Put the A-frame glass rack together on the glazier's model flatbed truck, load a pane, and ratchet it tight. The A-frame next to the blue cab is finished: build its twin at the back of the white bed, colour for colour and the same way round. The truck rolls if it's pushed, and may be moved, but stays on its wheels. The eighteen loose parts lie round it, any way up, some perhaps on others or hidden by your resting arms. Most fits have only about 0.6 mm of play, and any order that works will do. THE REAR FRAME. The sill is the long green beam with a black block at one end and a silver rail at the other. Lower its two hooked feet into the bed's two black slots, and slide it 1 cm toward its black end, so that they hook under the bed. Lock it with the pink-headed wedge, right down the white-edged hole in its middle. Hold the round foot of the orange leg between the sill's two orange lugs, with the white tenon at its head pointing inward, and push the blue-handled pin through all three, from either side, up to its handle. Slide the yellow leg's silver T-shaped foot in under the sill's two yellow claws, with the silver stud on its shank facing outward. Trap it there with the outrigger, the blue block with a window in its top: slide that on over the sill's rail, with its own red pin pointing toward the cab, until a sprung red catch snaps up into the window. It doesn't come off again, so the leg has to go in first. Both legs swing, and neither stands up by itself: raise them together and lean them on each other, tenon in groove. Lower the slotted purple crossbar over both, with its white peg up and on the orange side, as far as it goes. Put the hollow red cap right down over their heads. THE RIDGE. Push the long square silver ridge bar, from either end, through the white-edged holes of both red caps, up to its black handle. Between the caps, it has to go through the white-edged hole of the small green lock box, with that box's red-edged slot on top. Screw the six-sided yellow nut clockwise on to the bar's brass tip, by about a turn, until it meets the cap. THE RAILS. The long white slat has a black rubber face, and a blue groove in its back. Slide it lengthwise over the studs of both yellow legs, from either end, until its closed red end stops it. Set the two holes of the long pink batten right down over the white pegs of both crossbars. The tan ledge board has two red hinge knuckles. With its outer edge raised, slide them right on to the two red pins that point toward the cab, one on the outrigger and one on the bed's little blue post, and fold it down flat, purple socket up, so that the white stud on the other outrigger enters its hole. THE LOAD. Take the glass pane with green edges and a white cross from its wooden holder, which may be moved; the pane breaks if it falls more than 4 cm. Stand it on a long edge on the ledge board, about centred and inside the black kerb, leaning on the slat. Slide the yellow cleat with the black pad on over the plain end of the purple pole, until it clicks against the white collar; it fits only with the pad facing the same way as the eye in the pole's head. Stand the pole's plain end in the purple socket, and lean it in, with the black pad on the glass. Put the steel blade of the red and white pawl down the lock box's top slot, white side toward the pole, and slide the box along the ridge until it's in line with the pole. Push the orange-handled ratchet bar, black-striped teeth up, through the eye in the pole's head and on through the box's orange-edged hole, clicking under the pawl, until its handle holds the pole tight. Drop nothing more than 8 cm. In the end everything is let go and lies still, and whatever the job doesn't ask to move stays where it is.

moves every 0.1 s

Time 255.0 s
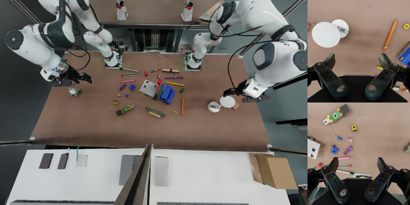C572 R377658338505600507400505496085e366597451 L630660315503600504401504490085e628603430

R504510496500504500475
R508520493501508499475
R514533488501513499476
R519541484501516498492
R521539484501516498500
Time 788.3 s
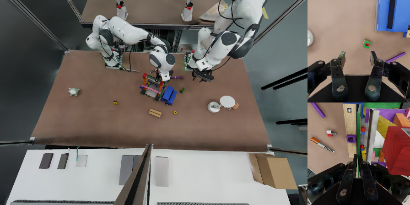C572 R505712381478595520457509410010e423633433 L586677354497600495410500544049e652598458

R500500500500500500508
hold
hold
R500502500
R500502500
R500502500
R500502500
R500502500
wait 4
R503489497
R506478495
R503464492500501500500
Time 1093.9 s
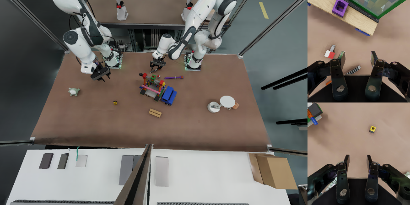C572 R401679358503600498419501442040e358595471 L500728417471593477404471502050e606598457

L516534523490516491500
L524532520491517490500
L531530517490517489500
L536529513489516489500
L537528511489516488500
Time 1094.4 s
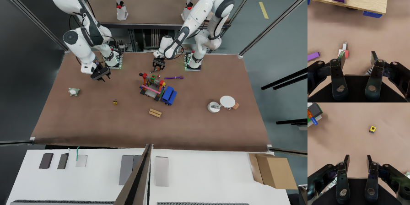C572 R401679358503600498419501442040e358595471 L508740424477592469407488534050e603599454

L534529509491513490500
L528528507493509491500
L522526504495506494500
L514524501497502496500
L508522498
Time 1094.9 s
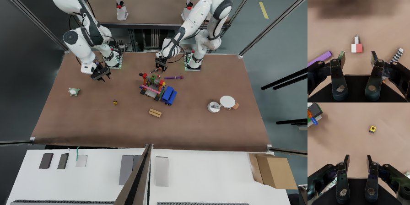C572 R401679358503600498419501442040e358595471 L516748426480591464412499547050e601600452

L504519497
L500516496
L498512497
L497511497
L497511497
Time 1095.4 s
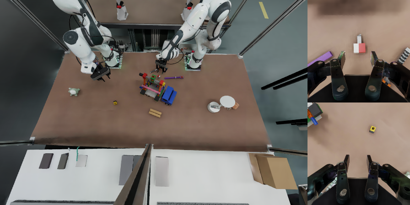C572 R401679358503600498419501442040e358595471 L518753425481591464412501548050e598602448

L497512497
L497512497
L498510498
L498508499
L499505499
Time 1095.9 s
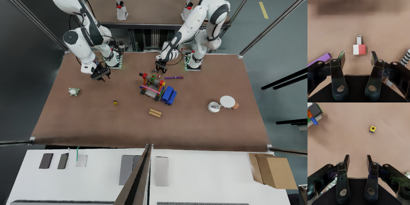C572 R401679358503600498419501442040e358595471 L517755424481591464412500548050e596604446

L499504499
L499503499
L499503500
L499503500
L499503501
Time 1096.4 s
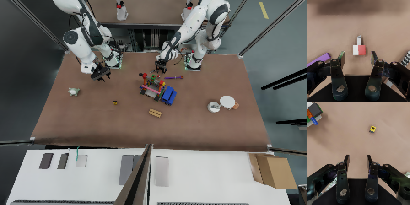C572 R401679358503600498419501442040e358595471 L517756424481591463411500546050e595604447

L500502500
hold
hold
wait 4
L499504498
L498509496501500501500
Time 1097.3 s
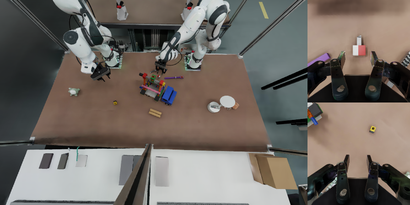C572 R401679358503600498419501442040e358595471 L517756424482591463411500546050e594604446

L497512495
L497514496
L496514498
L496511499502500501500
L496509500
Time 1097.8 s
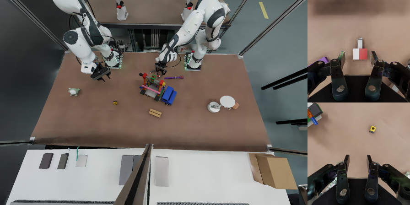C572 R401679358503600498419501442040e358595471 L516760421481591463411500545050e591607443

L497508500
L497507500
L497507500
L497505501
L498503502
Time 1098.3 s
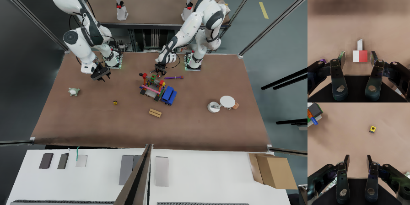C572 R401679358503600498419501442040e358595471 L516763421481591463411499545050e590608441

L498502502
L499501502
L499501502
L499501502
L499501503
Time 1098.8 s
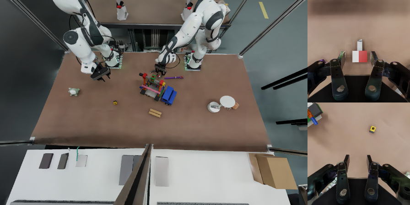C572 R401679358503600498419501442040e358595471 L515763421481591463411499545050e589609441

L499500502
hold
hold
hold
hold
hold
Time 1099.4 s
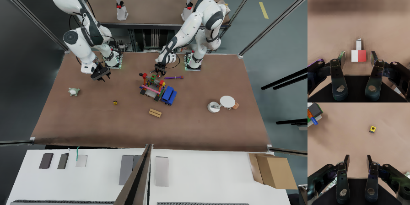C572 R401679358503600498419501442040e358595471 L515763421480591464411498545050e589609441

L500500500500500500460
L500500500500500500460
L500500500500500500460
L500500500500500500466
L500500500500500500472
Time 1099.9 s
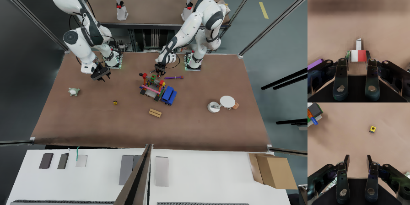C572 R401679358503600498419501442040e358595471 L515763421480591464411498545028e590609441

L500500500500500500472
L500500500500500500472
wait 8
L500488500
L500477500
L492460496
L485443491
L474433485
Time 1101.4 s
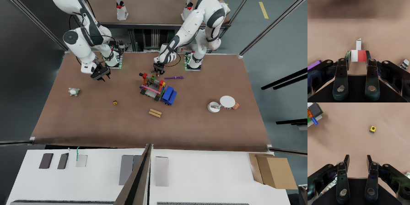C572 R401679358503600498419501442040e358595472 L512758421481592467410498544028e591607443

L466430481497501501490
L465431477497501500490
L466436475497501498490
L474436474497501498490
L481434474498500497490
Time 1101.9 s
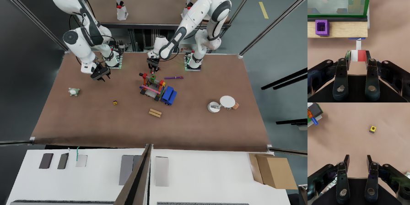C572 R401679358503600498419501442040e358595472 L494732413478591466411495545028e599601451

L493432475499499498490
L502430476500498499490
L510439481503494504490
L514449486507489508490
L517459490510487510490
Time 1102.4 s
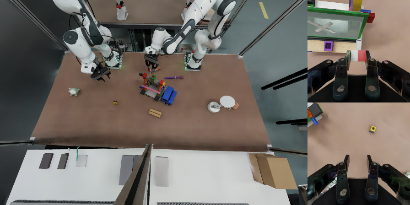C572 R401679358503600498419501442040e358595472 L489709405474591469408486537028e606598457

L518466492511486511490
L518469492512486512490
L518469491513485513490
L517468492513486513490
L516468493514486513490
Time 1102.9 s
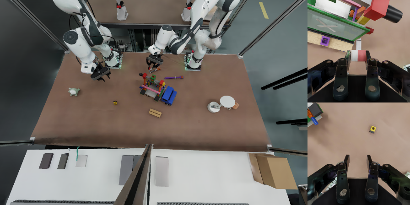C572 R401679358503600498419501442040e358595472 L490698400463591479407465513028e612596462

L515468496515487513490
L514468498516487512490
L514469500517488511490
L513468501518489511490
L510467502519490511490
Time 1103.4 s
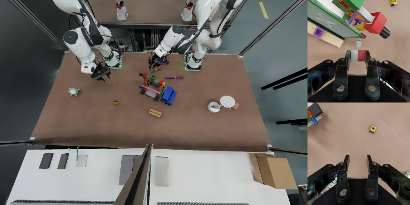C572 R401679358503600498419501442040e358595472 L492688395452587488414451488028e617595465

L508465502520490511490
L506465503521490511490
L505464503521491511490
L504464503522492511490
L503464503523492510490
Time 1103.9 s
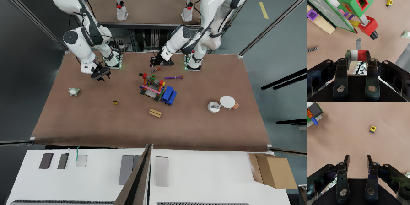C572 R401679358503600498419501442040e358595472 L494676391441581502426447459028e621595465

L503464501524491510490
L502463500524491510490
L502465497525491509490
L502466494525491508490
L501472487526491508490
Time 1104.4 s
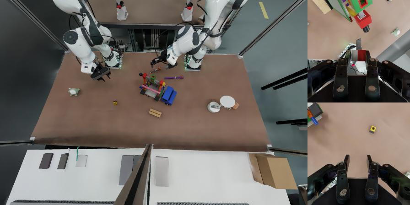C572 R401679358503600498419501442040e358595472 L497665388432572515438456435028e622595462

L500478481526491507490
L498489477527492507490
L497497474527493506490
L496504473527493505490
L495506473527493505490
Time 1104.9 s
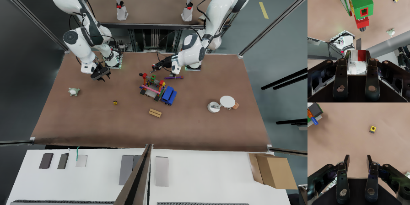C572 R401679358503600498419501442040e358595472 L499664378426562527450477417028e618596454

L495507474527493504490
L495506477525494504490
L494502484520496504490
L494501490513499504490
L494500495508500504490
